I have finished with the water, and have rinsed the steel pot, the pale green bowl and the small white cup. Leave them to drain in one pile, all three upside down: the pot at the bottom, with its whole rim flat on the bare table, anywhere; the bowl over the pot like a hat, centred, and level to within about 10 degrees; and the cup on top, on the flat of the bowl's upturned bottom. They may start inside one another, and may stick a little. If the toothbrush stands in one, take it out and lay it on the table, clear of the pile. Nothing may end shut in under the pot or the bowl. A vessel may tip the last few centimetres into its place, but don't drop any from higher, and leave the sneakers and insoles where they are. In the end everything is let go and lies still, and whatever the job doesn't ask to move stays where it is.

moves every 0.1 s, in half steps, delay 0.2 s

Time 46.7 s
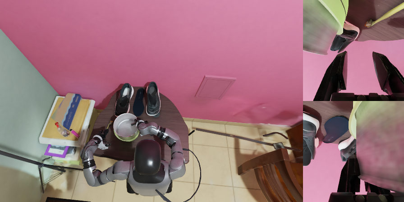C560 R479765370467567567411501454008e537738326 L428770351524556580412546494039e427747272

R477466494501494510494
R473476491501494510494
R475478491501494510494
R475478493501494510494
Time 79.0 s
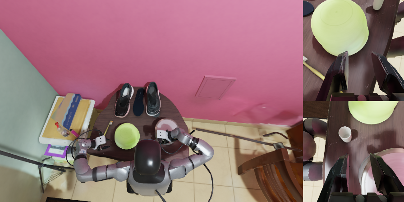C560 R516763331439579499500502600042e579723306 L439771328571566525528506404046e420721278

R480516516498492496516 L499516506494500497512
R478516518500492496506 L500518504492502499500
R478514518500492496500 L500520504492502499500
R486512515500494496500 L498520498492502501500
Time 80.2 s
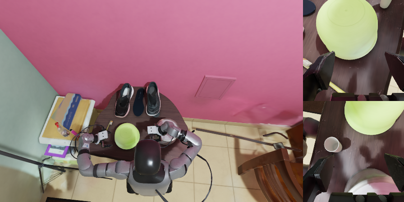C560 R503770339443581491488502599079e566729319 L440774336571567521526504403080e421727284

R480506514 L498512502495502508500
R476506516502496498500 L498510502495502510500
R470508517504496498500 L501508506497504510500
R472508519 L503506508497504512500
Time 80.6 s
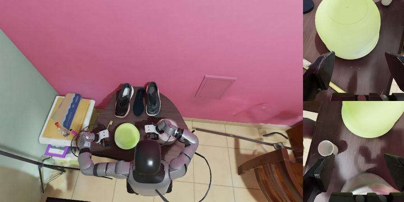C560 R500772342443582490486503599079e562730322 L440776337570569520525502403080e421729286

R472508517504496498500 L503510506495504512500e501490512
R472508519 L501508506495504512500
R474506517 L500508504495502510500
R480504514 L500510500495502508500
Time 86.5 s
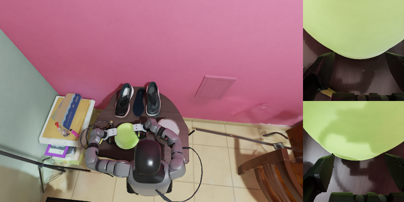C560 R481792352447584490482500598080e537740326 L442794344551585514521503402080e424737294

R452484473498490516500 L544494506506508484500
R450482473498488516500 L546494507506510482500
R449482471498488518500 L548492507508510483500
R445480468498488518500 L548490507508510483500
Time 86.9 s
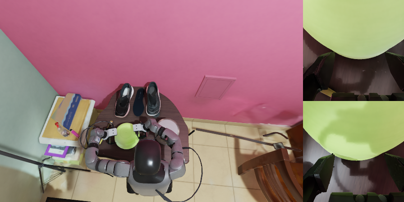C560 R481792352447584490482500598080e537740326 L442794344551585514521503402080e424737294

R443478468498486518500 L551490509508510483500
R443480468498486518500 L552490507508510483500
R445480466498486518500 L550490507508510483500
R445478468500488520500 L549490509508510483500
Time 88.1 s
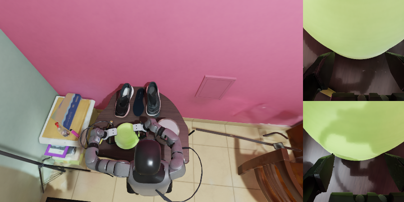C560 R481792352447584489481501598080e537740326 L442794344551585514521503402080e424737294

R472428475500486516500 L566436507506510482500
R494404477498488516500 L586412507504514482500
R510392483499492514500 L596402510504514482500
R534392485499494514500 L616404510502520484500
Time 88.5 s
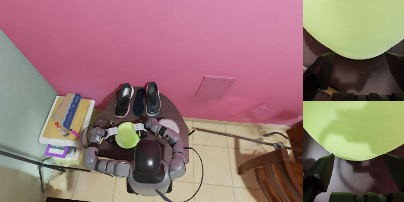C560 R484788352448585491482500598080e541738326 L445789345552584514521503402081e423735294

R548394487499496514500 L626404511501522486500
R530418485501494514500 L610430505501520488500
R502440480501490514500 L583460494497516490500
R484456478500488516500 L565478493497516490500
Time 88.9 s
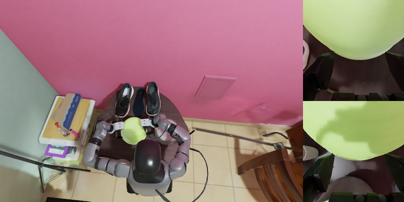C560 R497774354448585494487500599081e553731326 L458773349553584513517505401081e423729297

R486458482500488516500 L563478496499516488500
R486458484500488516500 L563478496501516488500
R486460484500488516500 L563476496503518490500
R487460485502488516500 L563474496503518490500
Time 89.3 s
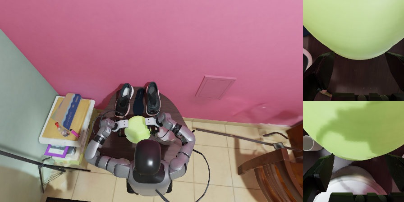C560 R503769354448585494490500599081e558728325 L464770350553584510515502401081e424729301

R487462487502488516500 L563476496503518490500
R487466485501488514500 L563478494501518490500
R489468485501488514500 L563480494501518492500
R491468485503490514500 L565482495501520492500
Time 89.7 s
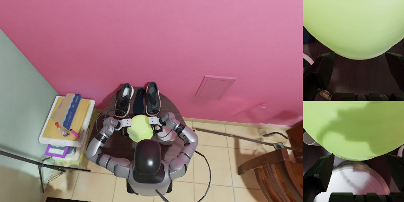C560 R508766354447585496492500600081e562726323 L469767351553584510514503401081e426730304

R491470485502490516500 L567482495503520492500
R491470487502490516500 L567482495503520490500
R491468489502488516500 L565482495501518490500
R491468489503488514500 L565482495501518492500
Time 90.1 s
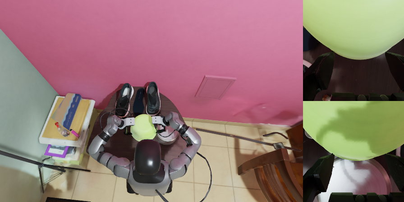C560 R514765354447585497494500600081e565725321 L474765352553584508511502401081e428730308

R489470489503488514500 L563482494503520492500
R489474487503490514500 L563486492503520492500
R489478487502490516500 L565488493503520492500
R493478487502490516500 L569488493503522492500
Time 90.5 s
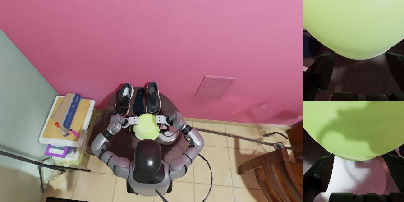C560 R519763354447585498496500600081e569724318 L480764353553584507509502400081e431730312

R491478489502490516500 L569488493503522492500
R491478489505492515500 L567488493503522492500
R491480489505492515500 L567488493503522492500
R491480491504490517500 L567488491503522490500
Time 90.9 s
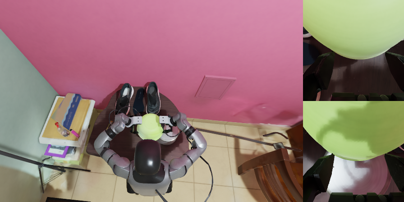C560 R525763354447585499500501600081e572724315 L485764354553584505506502400081e434731316

R489480493504490517500 L567488491503522490500
R479478492504488517500 L555486490503520490500e520494518
R477478492505490515500 L555484490503520492500e522492520
R479478492502490516500 L556484488503520492500
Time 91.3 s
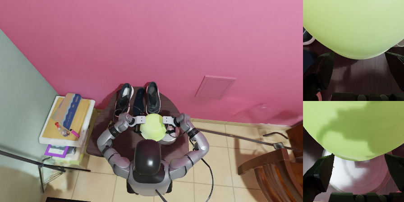C560 R530763353447585501503500600081e575723312 L491765354553585503503502400081e438731319

R483480490503490514500 L562484486503522490500
R481478492502490516500 L560484488503522490500
R479478494504490517500 L558482488503522490500
R477478494504490517500 L556482488503520490500
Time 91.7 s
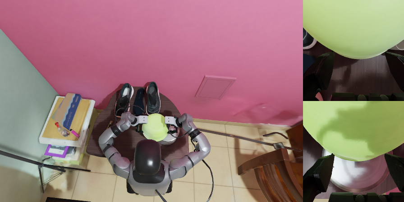C560 R533763353447585502505500600081e576723310 L494765355553585502501501400081e440730321

R475480493505490515500 L554480487505520490500
R475480493503490514500 L554480487505520490500
R474480495505490515500 L552480487505520490500
R472482495502490516500 L552480487505520490500
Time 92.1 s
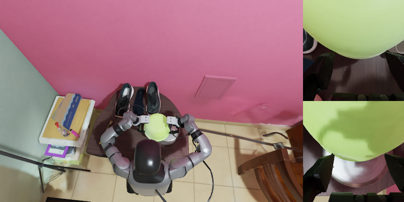C560 R536762353447585503506500600081e577722309 L496765355553585500500501400081e442731323

R472482495504490517500 L550478487505520490500
R472482495502490516500 L550478487505520490500
R472480495505490515500 L552478485505520490500
R472482495503490514500 L550478485505520490500
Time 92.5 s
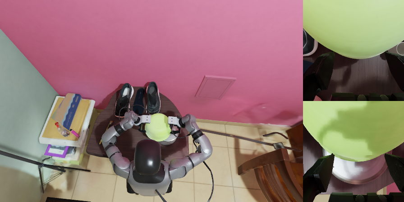C560 R537762353447585504507500600081e578722308 L498765355553585500499501400081e443730324

R472482495505490515500 L552480485505522490500
R472482495502490516500 L550480485505522490500
R472482495504490517500 L552478485505522490500
R472482497504490517500 L550478485505520490500
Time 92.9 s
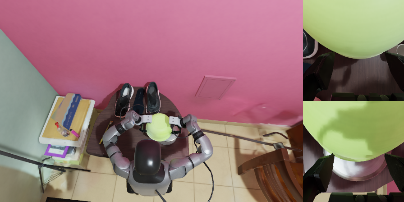C560 R539762352447585505508500600081e578721307 L500765356553585499498501400081e445730325

R472482495505490515500e500492500 L552478485505520490500
R470482497503488514500e498492504 L548478485505520490500
R466484495503488514500 L546478483505520490500
R462488494502488516500 L542480482505520490500
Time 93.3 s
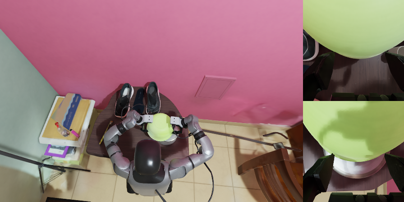C560 R541761353447585506509499600081e579721306 L502764356553585499497501400081e446730325

R462486494503488514500 L542478482505520490500
R462486496503488514500 L542478482505520490500
R462486496503488514500 L542478482505520490500
R462486496503488514500 L542478482505520490500
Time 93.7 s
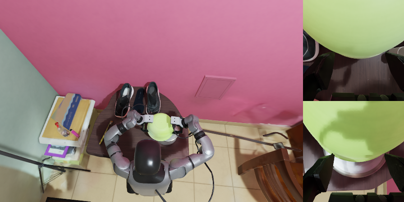C560 R541761353447584506509499600081e579720305 L502765356553585499497500400081e447730326

R464486496503488514500 L542478482505520490500
R462486494503488514500 L542478482505520490500
R474486495504488517500 L552478481507520491500
R486488497504488517500 L564478480507520493500
R494488497506488519500 L574476479507520493500
R490484499506490517500 L566476481507520493500
R488484499508490517500 L566476481507520493500
R490484499508488519500 L568478479509520493500
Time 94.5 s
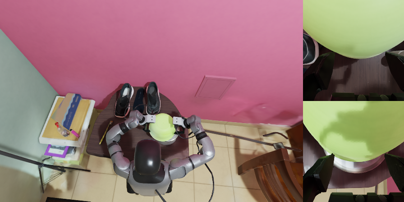C560 R545762352446584506510499600081e580720304 L506765356552586499496501400081e450730327

R496484500508488519500 L575478477509518493500
R486482503508488519500 L565478478507518493500
R484488502508490517500 L563484478507520493500
R484496500506490517500 L562492480507520491500
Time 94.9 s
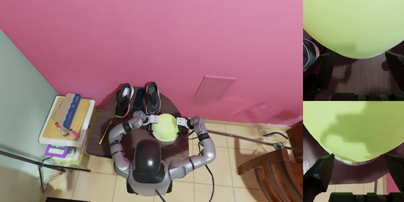C560 R550763352445583507510498599081e581720302 L511765356551586500497502400081e454730329

R478504502506490517500 L558502480505520490500
R471508505506488517500 L552506481505520488500
R463510504506488517500 L546508481505520488500
R464506502507488515500 L546502481507520489500
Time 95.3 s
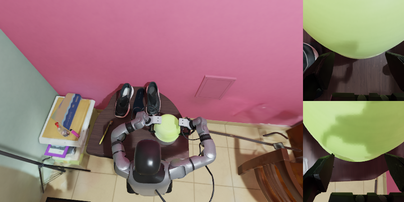C560 R553765352444582508510498599081e581721301 L514767356550586500496502400081e456731329

R464506500505490515500 L548498479507520489500
R462508500505490515500 L548496479505520488500
R462510500505490515500 L546496479505520488500
R462506502505490515500 L548494479505522486500
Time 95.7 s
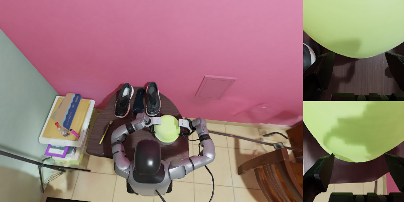C560 R553768352443582508510497599081e581723302 L514771356550587500497502400081e457734329

R462504502505488515500e495506510 L548492479505522486500
R462504500505488515500 L548490479505522486500
R462502498504490517500 L549486477505522486500
R462498500504490517500 L551486477505522486500
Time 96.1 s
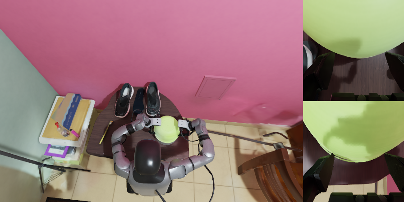C560 R553772352444582508509497600081e580724302 L514775356550587501497502400081e457735328

R462498500504490517500 L549486477505522486500
R460498500505490515500 L549486477505522486500
R460498502505490515500 L549486477505522488500
R460498500505490515500 L551486477505522488500
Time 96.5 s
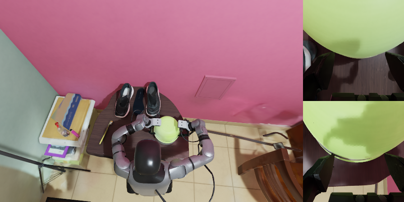C560 R553773352443582508510497599081e580725303 L514776356550586500497502400081e457736328

R460500500505490515500 L551486477505522486500
R460500500505490515500 L551486477505522486500
R460500500504488517500 L551484477505522486500
R460500502504488517500 L551484477505522486500
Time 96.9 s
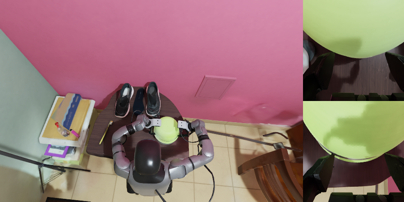C560 R553775352444582508510497599081e580725303 L514778356550587500497502400081e457737328

R460500500505488515500 L551484475506522484500
R460498500505490515500 L553486475506522484500
R460498500505490515500 L553484475506522484500
R460498500505490515500 L553484475505522486500
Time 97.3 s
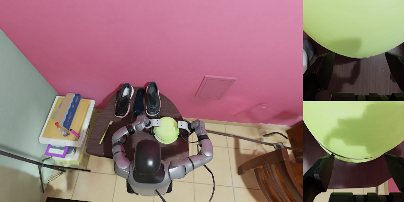C560 R553776352443582508509497600081e579726303 L514779356550587500497502400081e457738327

R460498498505490515500 L553484475505522486500
R460498498505490515500 L551482475505522486500
R460498498505490515500 L551482475505520486500
R460498498505490515500 L551482473505520486500
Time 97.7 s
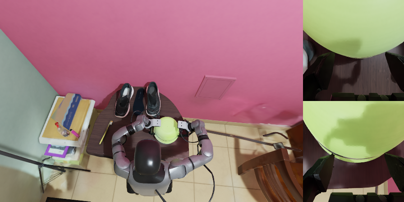C560 R553776353443582508509497600081e579726303 L514779356550586501497502400081e457738327

R460496498505490515500 L551482473505522486500
R460496498503490514500 L551482473505522486500
R460498498503490514500 L553482473505522486500
R460498498503490514500 L553482473505522486500
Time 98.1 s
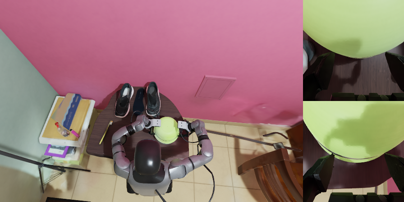C560 R553776353443581508509496600081e579726303 L514780356550586501497503400081e457738327

R472498497503492510500 L542484478505518488500
R484498496501494508500 L532484483505516490500
R490500497501496506500 L528484485505514492500
R500500496500498504500 L517484490505512494500
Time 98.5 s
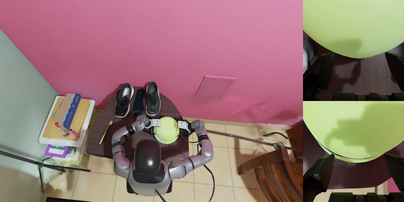C560 R553776353442581508509496600081e579727303 L514780356550586501497503400081e456738327

R511502495500500500500 L509486493504510496500
R515502495498502498500 L504486496504508498500
R529490495 L492476497502506498500
R543480494498506498500 L482466498
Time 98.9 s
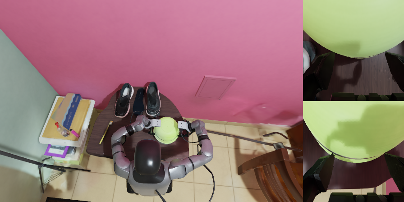C560 R553776353442581508507495600081e580726303 L514779356551586502495505400081e455738327

R545448497500506498500 L480436500
R534420501500506500500 L488412501
R520438500 L500432498
R508470499500506504500 L505466494
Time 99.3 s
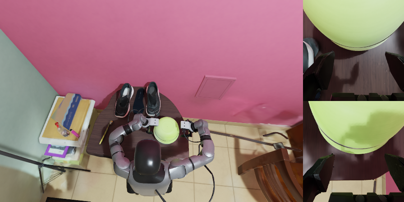C560 R558771352444582508507495600081e580724302 L510773356551586501494505400081e452735327

R506494499500506504500 L507490495
R508496501 L506490499
R508496501 L506492501
R508496501 L506492501
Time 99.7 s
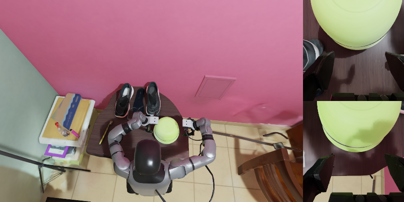C560 R559766352443582508507496600081e581721302 L509767356552586500493505400081e452731328

R506498501 L506492501
R506500501 L504494500
hold
hold
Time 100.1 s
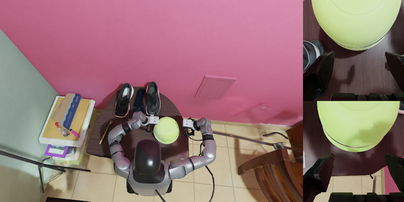C560 R559766352442581508508496600081e581721301 L510767356552585501493505400081e452731328

hold
hold
L497504494e494504497
L488516479498504496500e479516488
L474532457495510491500e458532474
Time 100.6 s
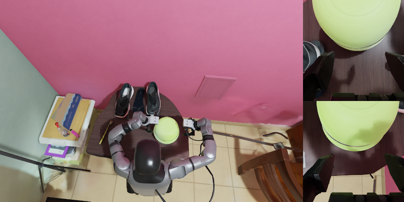C560 R559766352442581509509496599081e581721301 L510766356552585501492506400081e451732327

L465542434491514487500e440544456
L463540414493520485500e433544443
L462534398495524485500e430538433
L467526390495526485500e435526429
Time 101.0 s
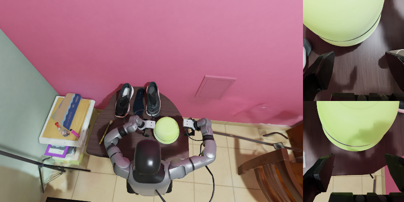C560 R559766351442581509509496600081e581721301 L504773345557582493486501401081e443737320

L473516391495526487500e445514432
L482508404497522490500e458506443
L491504431497516494500e474502461
L498500464498508496500e488502481
